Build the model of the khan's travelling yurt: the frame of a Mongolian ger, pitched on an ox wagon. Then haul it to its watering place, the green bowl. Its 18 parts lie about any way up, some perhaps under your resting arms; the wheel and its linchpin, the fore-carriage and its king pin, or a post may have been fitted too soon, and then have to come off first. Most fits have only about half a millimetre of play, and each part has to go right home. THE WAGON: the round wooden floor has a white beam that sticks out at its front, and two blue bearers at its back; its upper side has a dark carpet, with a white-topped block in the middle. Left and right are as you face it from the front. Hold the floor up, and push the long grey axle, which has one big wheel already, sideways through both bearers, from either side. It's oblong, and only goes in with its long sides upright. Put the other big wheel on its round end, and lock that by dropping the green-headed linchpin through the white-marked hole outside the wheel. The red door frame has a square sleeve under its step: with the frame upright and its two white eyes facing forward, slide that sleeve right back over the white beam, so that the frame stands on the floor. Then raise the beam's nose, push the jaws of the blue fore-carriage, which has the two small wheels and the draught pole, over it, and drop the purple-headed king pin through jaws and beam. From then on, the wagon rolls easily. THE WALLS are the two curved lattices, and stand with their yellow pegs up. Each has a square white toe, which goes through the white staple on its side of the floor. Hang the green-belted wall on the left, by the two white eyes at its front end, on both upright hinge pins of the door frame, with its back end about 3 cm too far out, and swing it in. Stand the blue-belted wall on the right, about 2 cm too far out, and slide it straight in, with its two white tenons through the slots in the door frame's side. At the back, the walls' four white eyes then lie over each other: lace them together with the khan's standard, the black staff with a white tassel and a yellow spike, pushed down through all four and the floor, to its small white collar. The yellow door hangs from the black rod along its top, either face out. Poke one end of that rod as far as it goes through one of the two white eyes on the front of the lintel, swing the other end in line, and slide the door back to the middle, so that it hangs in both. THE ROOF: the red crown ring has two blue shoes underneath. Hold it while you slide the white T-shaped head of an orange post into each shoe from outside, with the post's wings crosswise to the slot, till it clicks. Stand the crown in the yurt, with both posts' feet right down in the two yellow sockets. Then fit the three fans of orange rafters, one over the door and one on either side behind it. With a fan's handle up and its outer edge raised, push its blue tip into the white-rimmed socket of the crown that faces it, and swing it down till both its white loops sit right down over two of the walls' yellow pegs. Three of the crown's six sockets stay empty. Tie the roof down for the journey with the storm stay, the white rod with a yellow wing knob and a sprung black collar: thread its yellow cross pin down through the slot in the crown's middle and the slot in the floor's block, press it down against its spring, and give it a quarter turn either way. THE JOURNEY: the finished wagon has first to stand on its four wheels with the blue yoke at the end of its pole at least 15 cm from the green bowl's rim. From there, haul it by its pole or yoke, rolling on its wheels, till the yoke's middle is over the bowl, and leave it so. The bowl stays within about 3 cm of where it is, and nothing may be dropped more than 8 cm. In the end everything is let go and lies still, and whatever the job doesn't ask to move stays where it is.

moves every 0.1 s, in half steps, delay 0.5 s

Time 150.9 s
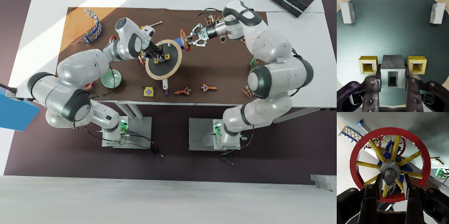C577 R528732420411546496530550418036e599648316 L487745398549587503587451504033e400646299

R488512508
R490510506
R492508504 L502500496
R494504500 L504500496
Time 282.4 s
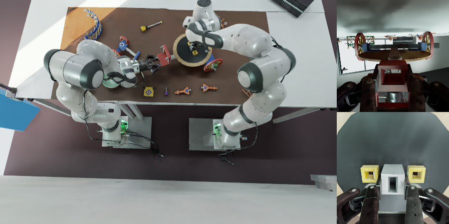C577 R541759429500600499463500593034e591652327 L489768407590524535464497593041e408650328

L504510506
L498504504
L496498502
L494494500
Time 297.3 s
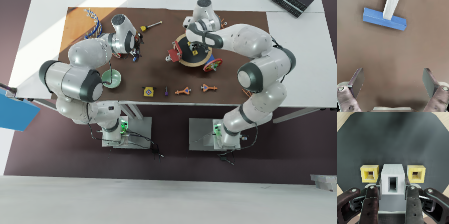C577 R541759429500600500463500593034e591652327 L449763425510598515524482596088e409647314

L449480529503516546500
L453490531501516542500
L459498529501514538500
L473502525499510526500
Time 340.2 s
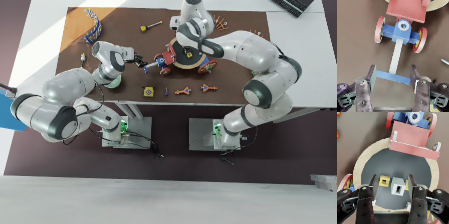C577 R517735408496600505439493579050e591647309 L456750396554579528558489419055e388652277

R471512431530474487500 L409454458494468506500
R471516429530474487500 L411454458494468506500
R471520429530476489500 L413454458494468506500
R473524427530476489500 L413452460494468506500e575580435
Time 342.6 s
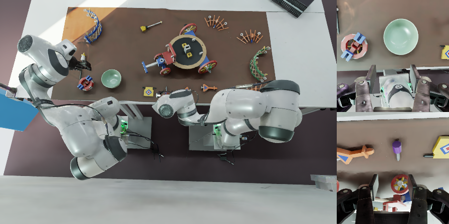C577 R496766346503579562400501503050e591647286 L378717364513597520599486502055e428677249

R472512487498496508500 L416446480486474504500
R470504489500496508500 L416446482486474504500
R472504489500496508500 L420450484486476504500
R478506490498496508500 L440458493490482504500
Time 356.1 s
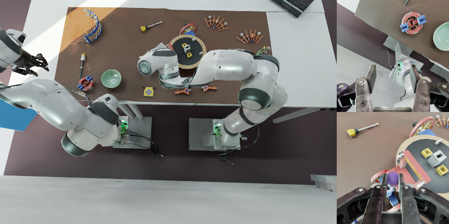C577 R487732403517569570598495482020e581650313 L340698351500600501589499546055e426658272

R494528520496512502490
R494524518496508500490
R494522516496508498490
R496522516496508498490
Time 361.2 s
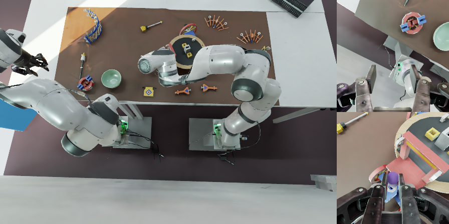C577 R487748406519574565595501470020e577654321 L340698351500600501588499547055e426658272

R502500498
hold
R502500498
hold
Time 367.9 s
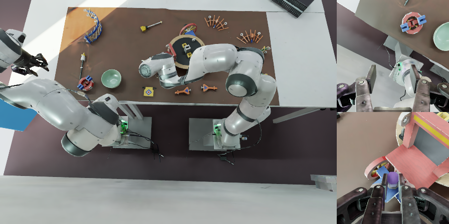C577 R487760406520574565595501470027e573657327 L340698351500600501588499547055e426658272

R495468470
R489448452
R489432436
R497440446
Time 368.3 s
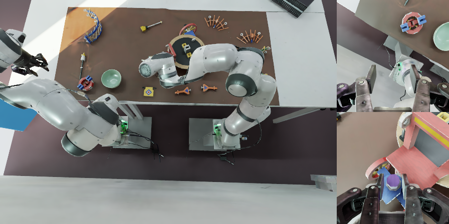C577 R486760406519574565595502470032e573657326 L340698351500600501588499547055e426658272

R507456460500500492500
R515474474500500492500
R518490484498500492500
R518496486496500492500
R518496486496500492500
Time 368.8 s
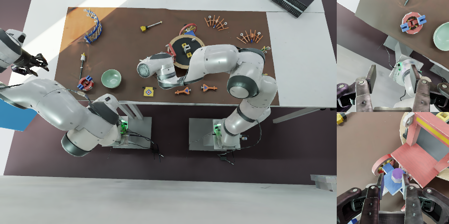C577 R483753401517574565595505470032e574656324 L340698351500600501588499547055e426658272

R516494486498500494500
R510492488
R506494490
R506496492
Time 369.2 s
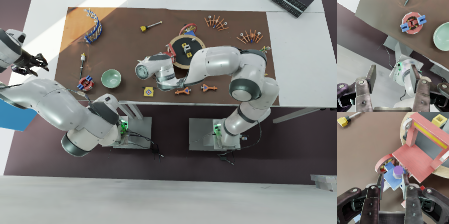C577 R483752400518574565595503470032e574655322 L340698351500600501588499547055e426658272

R504500496
R504502498
hold
hold
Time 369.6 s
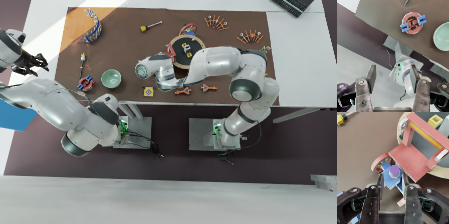C577 R484751399519574564595501470032e575654321 L340698351500600501588499547055e426658272

hold
hold
hold
hold
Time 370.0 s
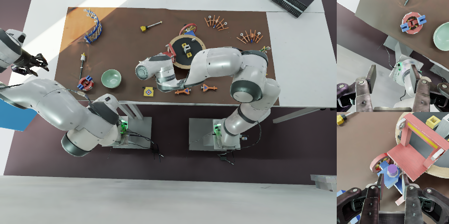C577 R485751398520574564595501470032e575654320 L340698351500600501588499547055e426658272

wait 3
R504458504
R510416504498500502500
R532388509492500504500
R554376513488500504500
R576398518484500506500
R588428520484498508500
R592456518482498508500
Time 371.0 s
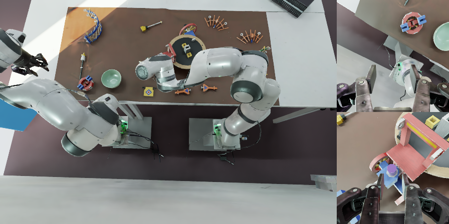C577 R485746398519575563595501469032e578652317 L340698351500600501588499547055e426658272

R598476516482498506500
R600484514480496506500
R600486512480496508500
R572490507486496506500
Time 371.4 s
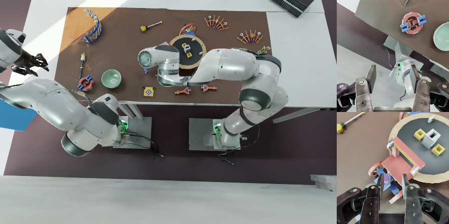C577 R495731400517581556595502468032e584648308 L340698351500600501588499547055e426658272

R572490507486496506500
R574494505484496506500
R586494510480496508500
R568496509486496506500
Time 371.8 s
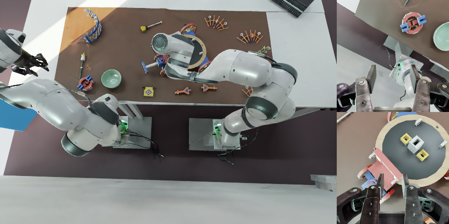C577 R509727403514587546594502467032e590646299 L340698351500600501588499547055e426658272

R572496509486498506505
R574500505484496506505
R586502508480496506500
R570502505484496504500
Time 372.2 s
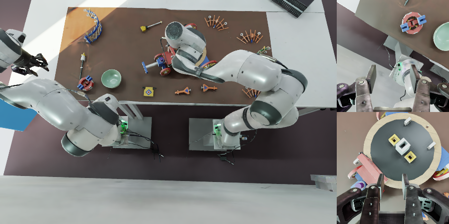C577 R519726403512591539594502467032e594646295 L340698351500600501588499547055e426658272

R576502504482498504500
R576504500480498504500
R588504502476496504500
R570502501482496502500
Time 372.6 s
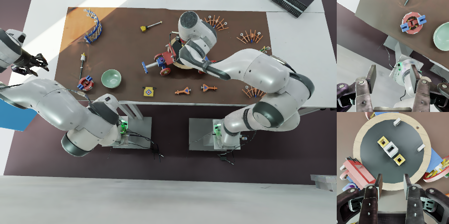C577 R529725406507594532594504467037e597646292 L340698351500600501588499547055e426658272

R572504503482496504500
R572504501480496506500
R584506504476496506500
R566504503480496504500
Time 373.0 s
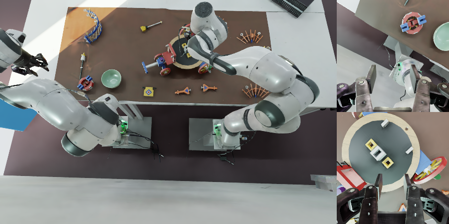C577 R541724408505597523594504466037e600646291 L340698351500600501588499547055e426658272

R568502507480498504500
R568500507478496506500
R578500512474496507500
R560500515480496506500
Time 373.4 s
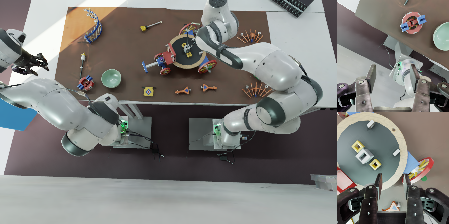C577 R553725409501599515594504466037e601645291 L340698351500600501588499547055e426658272

R564504521478496506500
R564510523476496506500
R576512526472496505500
R557512527476496504500
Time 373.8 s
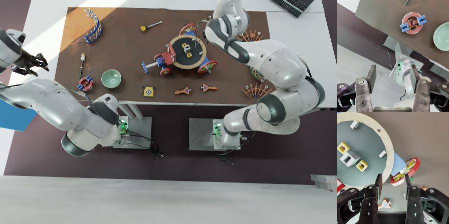C577 R566725409498600505593504465037e603645292 L340698351500600501588499547055e426658272

R561512529476496506500
R565512529474496505500
R577512530472496507500
R561510529478498506500
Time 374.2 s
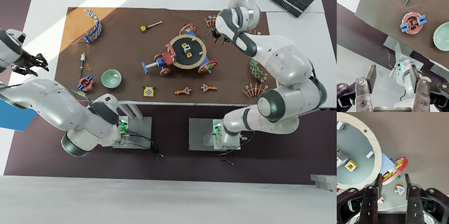C577 R576725409495600498593504464037e604645295 L340698351500600501588499547055e426658272

R563512531478498506500
R567514529476496506500
R579514528472496507500
R561514527476496506500
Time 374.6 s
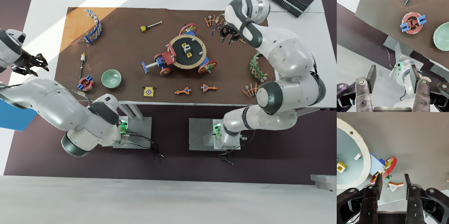C577 R589726411491599487593504464037e604646301 L340698351500600501588499547055e426658272

R567516531476496506500
R569518531474496505500
R579520532472496507500
R563518531476498506500
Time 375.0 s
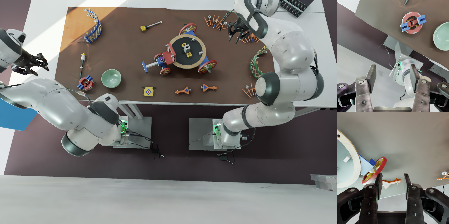C577 R598726412488597480593504463037e604646308 L340698351500600501588499547055e426658272

R567522533476498508500
R571524531474496507500
R583524532472496507500
R565522529478496506500
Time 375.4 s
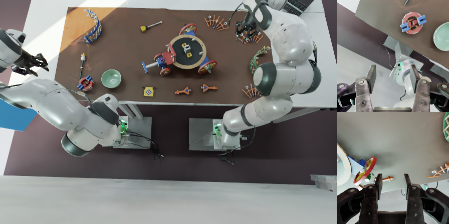C577 R610728414485594469593503463037e605649318 L340698351500600501588499547055e426658272

R567526531478498508500
R571530531476496508500
R581532530472496507500
R565528529478496506500
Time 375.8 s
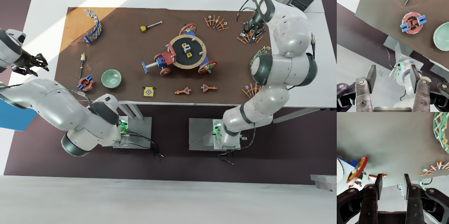C577 R621729416481590461593503462037e607653329 L340698351500600501588499547055e426658272

R567534531476498508500
R571538531476498508500
R581540530474496507500
R565536529478496506500
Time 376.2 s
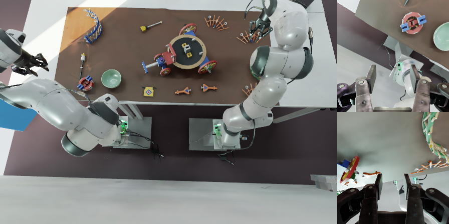C577 R630731417479586454592502462037e609658338 L340698351500600501588499547055e426658272

R563550529480496506500
R559562529480496506500
R556566525480496506500
R548582519482496506500
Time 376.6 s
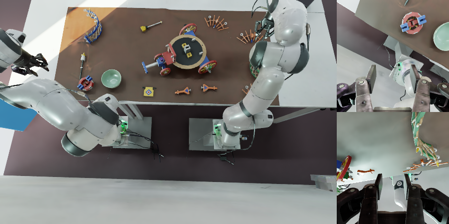C577 R642735419475580446592502461037e615668351 L340698351500600501588499547055e426658272

R536594513484496506500
R524596508488496504500
R508584498490496504500
R498570496494496502500
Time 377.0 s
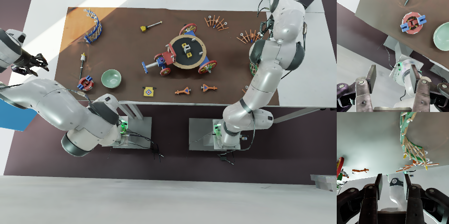C577 R650740421474576440592501461037e620678359 L340698351500600501588499547055e426658272

R494558492
R490550488
R486544486
R484536484
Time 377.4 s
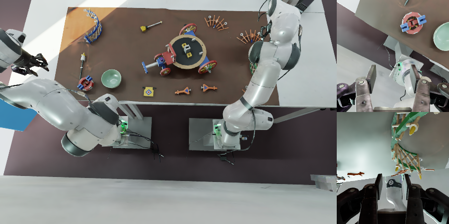C577 R656753422472572436592501461037e624688364 L340698351500600501588499547055e426658272

R484532484
R486528482
R486528482
R488528482
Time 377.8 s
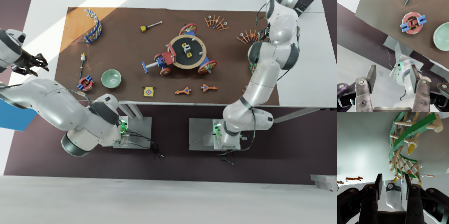C577 R656759422472572436592501461037e624689365 L340698351500600501588499547055e426658272

R488522484
R490518486
R490514488
R492512490
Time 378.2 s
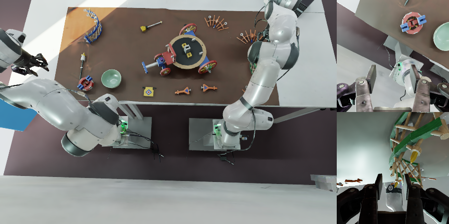C577 R655762421472572436592501461037e624687364 L340698351500600501588499547055e426658272

R492512492
R494512492
R496508494
R502504496
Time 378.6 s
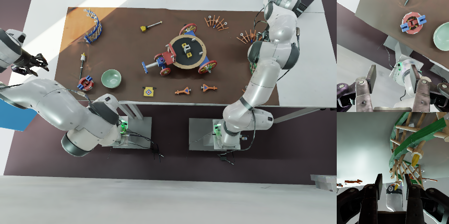C577 R655763420472572436592501461037e623687364 L340698351500600501588499547055e426658272

R506500496
R506498498
R504498500
hold
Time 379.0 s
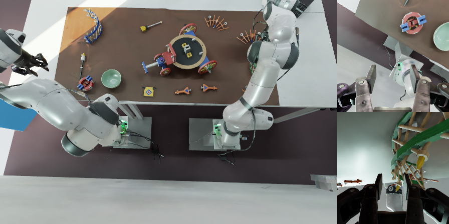C577 R653764419472571435592501462037e622686364 L340698351500600501588499547055e426658272

hold
hold
hold
R496514488
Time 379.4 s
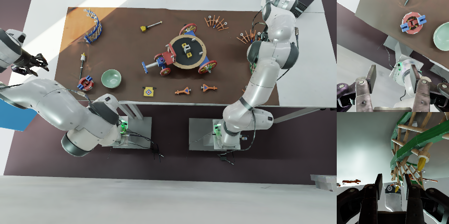C577 R654764419473571435593501463037e622686364 L340698351500600501588499547055e426658272

R492524478
R491528472
R487526470
R488514476
R488510480
R490508482
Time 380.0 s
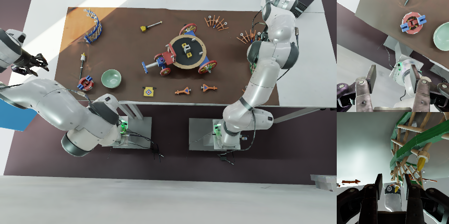C577 R654766419473571435593501463037e622685364 L340698351500600501588499547055e426658272

R492508484
R492510484
R492510484
R494510486
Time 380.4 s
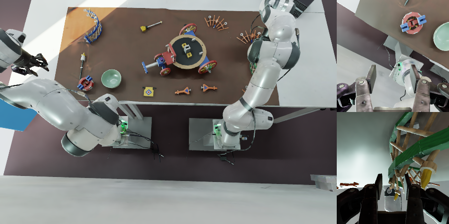C577 R652770415473571435593501462037e621682362 L340698351500600501588499547055e426658272

R496506490
R498502494
hold
hold
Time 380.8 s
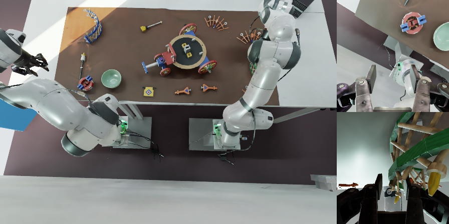C577 R652771413473571435593501463037e620681361 L340698351500600501588499547055e426658272

hold
R500498500500500500464
R500500498500500500464
R502500498500500500466
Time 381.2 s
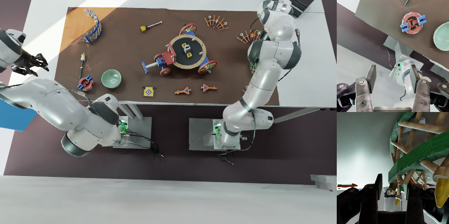C577 R651772412473570434593501463037e620680360 L340698351500600501588499547055e426658272

R502500498500500500482
R502502500500500500487
R502502500500500500487
R500502500500500500487
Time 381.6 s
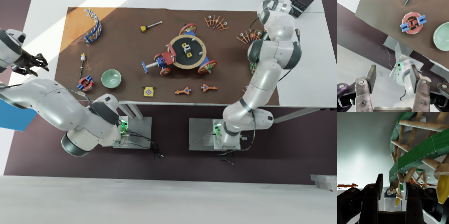C577 R651772412473571435593501463019e619679360 L340698351500600501588499547055e426658272

hold
R486464506500504500490
R472426511500508500490
R437404525500516500490
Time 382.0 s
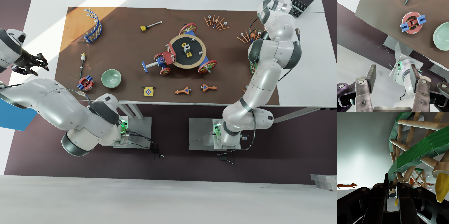C577 R651772412473571435593501463013e619679360 L340698351500600501588499547055e426658272

R407390536500524500490
R393404546500528500490
R393424546498528500490
R397442544496528502490
R423460534494524502490
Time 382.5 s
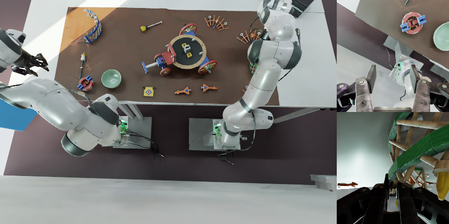C577 R649767412473571435593501462013e618677359 L340698351500600501588499547055e426658272

R423462534494524502490
R419460538496524502490
R407452542496526502490
R421454534496522502490
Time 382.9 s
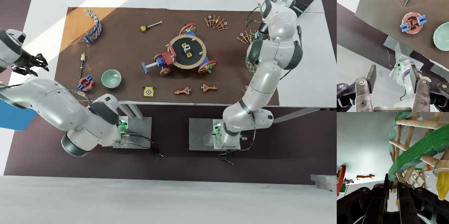C577 R635755417467572439588501453013e615673356 L340698351500600501588499547055e426658272

R419452534496522502490
R415452536496524504490
R405450540496526504490
R421456534496522502490
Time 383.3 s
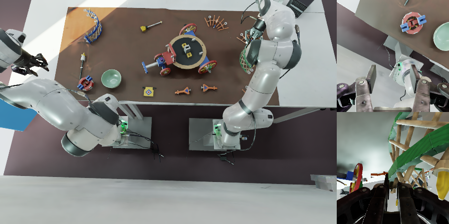C577 R625753421461572442583501445013e613672356 L340698351500600501588499547055e426658272

R419456536496522502490
R415456540496524502490
R405456546498526502490
R423462538498522502490
